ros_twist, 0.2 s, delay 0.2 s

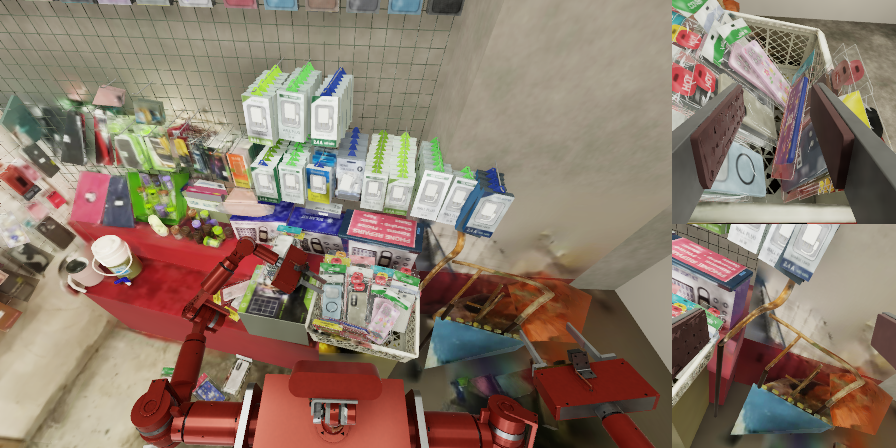R 182 -487 548, 93 -2 -37, 10 -95 29, 94. L 430 54 275, -21 -84 -50, -98 17 14, 37. Camera -79 6 1198, 66 1 -75, 3 -100 2

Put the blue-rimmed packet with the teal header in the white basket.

finished: true
